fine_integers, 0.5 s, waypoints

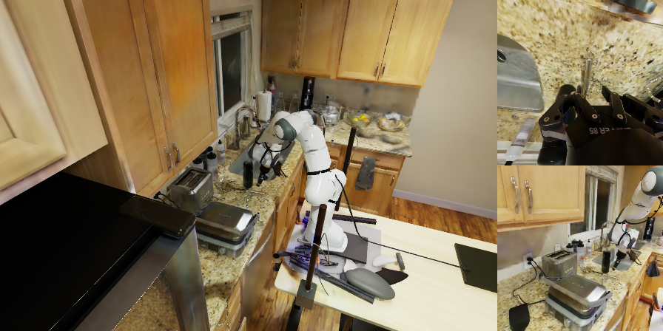R 452 -327 97, 30 7 -95, -20 98 1, 50. Camera -59 1104 1226, 32 -78 -55, -93 -38 0
45245,-32750,9661,-2833,28158,522,5029

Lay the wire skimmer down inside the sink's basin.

47762,-32232,1417,-2510,27554,544,4409
